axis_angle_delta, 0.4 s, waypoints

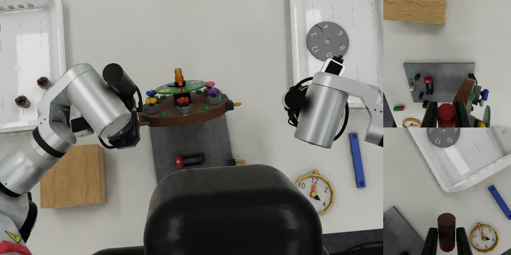R 345 -264 207, 23 -16 -96, -54 -84 1, 22. L 330 133 216, 0 -10 -100, 100 9 -1, 20. Camera 134 10 1181, 18 -1 -98, -7 -100 0

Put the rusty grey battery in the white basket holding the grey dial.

right position: 9.8 -7.9 -10.0; rotation: -0.41 -0.02 0.91 20.5; gripper: 0.0
left gripper: 0.0
